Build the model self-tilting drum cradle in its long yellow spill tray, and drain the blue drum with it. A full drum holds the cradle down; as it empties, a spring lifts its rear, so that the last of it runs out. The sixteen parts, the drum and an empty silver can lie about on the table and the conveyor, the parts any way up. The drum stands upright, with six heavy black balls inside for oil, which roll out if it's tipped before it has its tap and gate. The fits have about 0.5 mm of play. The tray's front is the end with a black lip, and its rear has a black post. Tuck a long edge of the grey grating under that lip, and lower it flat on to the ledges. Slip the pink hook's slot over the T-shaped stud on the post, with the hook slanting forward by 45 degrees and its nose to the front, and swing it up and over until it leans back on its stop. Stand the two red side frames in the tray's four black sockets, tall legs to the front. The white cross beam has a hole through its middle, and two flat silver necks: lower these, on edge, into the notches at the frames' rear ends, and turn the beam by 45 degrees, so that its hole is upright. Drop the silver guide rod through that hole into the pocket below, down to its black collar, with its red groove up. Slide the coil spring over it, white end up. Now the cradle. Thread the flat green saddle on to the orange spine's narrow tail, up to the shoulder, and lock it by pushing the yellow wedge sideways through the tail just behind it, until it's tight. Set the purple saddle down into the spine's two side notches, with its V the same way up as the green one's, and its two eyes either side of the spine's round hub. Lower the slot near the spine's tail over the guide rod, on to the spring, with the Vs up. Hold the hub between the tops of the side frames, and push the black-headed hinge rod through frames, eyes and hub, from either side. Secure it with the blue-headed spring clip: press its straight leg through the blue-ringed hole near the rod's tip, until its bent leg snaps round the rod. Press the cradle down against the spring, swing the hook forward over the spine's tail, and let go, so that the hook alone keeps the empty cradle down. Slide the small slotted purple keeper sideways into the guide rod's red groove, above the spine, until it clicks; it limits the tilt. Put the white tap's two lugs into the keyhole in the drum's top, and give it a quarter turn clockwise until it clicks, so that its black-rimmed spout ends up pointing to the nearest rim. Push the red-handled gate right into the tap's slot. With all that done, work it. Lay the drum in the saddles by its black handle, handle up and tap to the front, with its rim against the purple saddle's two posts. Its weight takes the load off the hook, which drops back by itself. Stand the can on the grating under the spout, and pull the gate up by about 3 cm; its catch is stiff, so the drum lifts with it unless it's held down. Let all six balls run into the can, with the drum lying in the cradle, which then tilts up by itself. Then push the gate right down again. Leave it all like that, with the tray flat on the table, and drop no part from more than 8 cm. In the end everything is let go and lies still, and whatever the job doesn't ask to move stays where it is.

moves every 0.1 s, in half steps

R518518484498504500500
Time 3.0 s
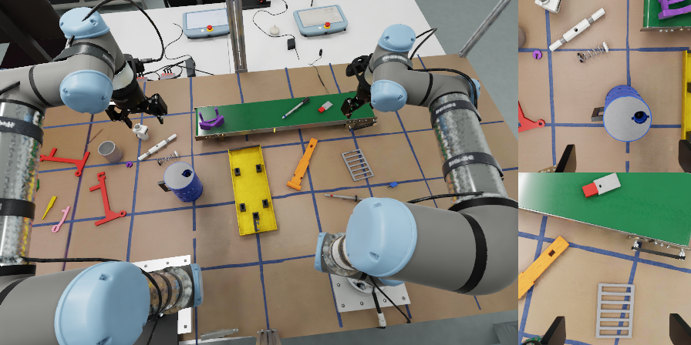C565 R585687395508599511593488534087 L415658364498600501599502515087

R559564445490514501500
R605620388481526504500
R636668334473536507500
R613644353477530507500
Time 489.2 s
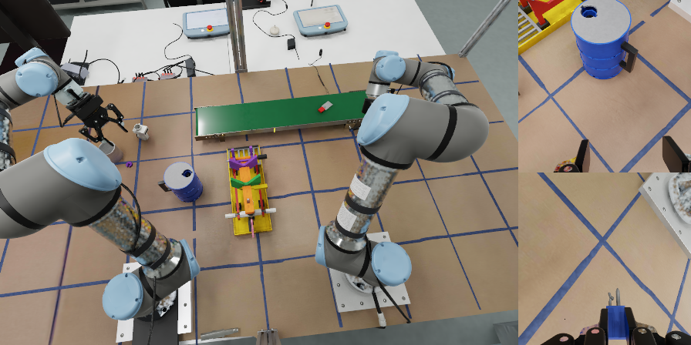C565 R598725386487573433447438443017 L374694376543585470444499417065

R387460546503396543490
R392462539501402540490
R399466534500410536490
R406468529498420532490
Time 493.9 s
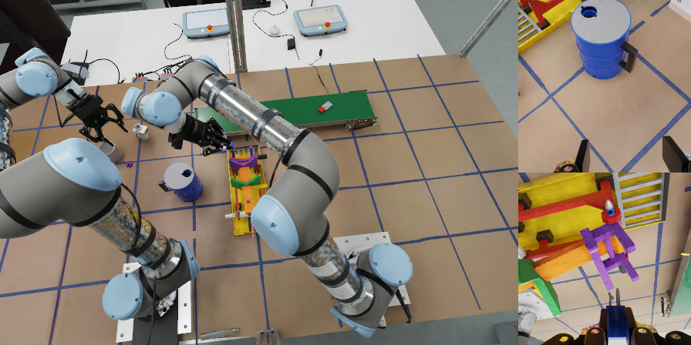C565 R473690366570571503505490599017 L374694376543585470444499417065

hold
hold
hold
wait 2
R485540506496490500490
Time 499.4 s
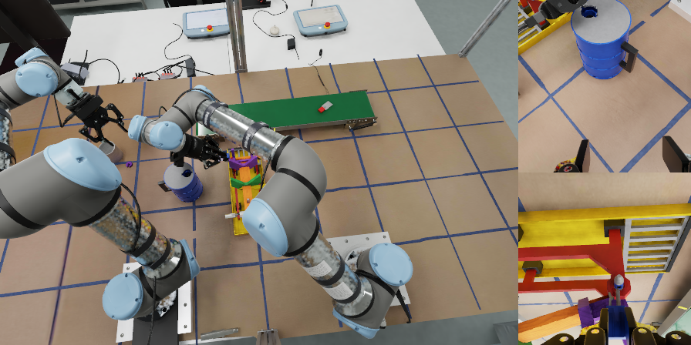C565 R466713367570571509489498599017 L374694376543585470444499417065

R502504502
R501504504
R501506504498500504490
R501508504
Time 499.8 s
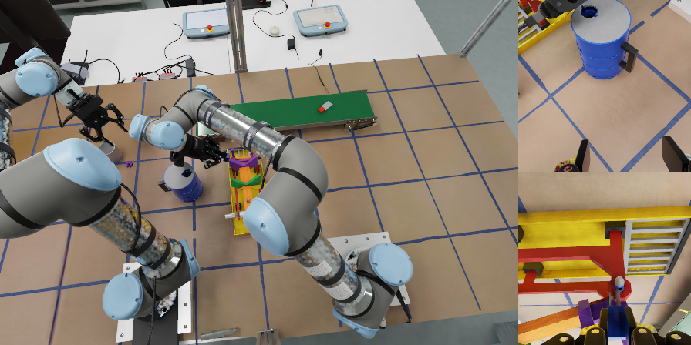C565 R467714367569572509489499599017 L374694376543585470444499417065

R501510504498500504490
R500512504
R500514504
R500516502
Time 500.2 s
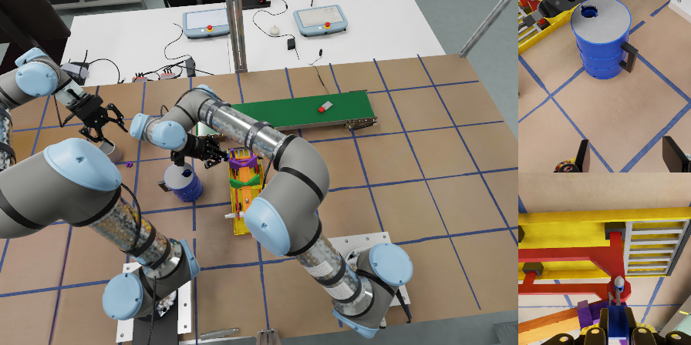C565 R467714368568572508488500599017 L374694376543585470444499417065

R500518502
R500520502
R500522502
R500522502
R500524504
R500526504
R500526504
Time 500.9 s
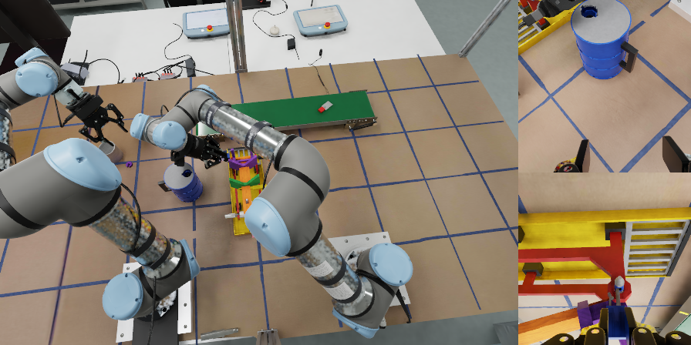C565 R467714368568573508488500599017 L374694376543585470444499417065

R500528504
R500530504
R500532504
R500532502
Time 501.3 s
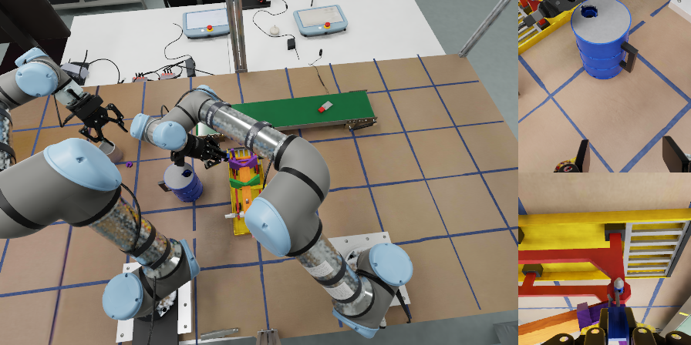C565 R467714367568573508488499599017 L374694376543585470444499417065

R502532502
R501534504
R501528506
R501518506
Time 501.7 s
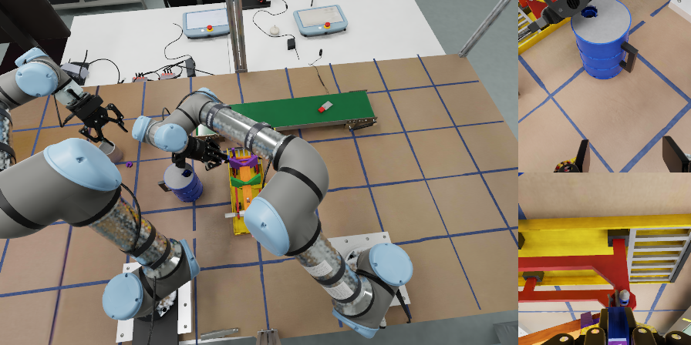C565 R467718367568573508489500599017 L374694376543585470444499417065

R501510506
R501508504
R501504504
hold
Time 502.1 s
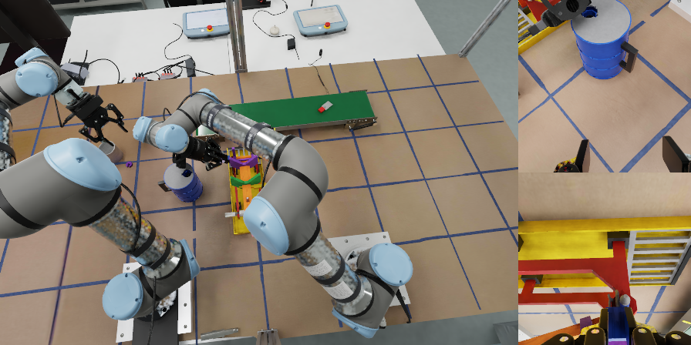C565 R467719368568573508489500599017 L374694376543585470444499417065

hold
hold
hold
hold
hold
R500500500
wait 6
R500502500500500500516
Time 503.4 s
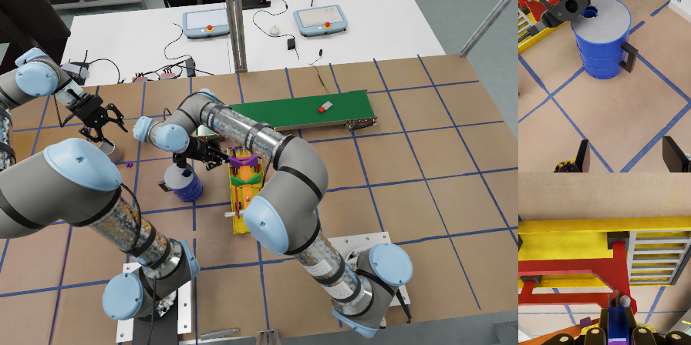C565 R467719368568573508489500599017 L374694376543585470444499417065

R500502500500500500516
R500502500500500500516
R500502500500500500516
R500500500500500500509
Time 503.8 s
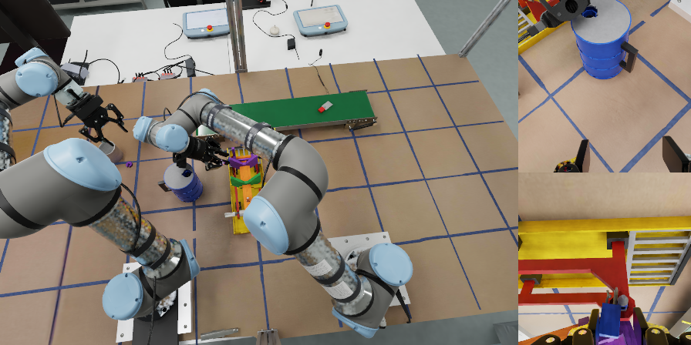C565 R467719368568573508489500599033 L374694376543585470444499417065

hold
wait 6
R492492499
R484482498
R474474497
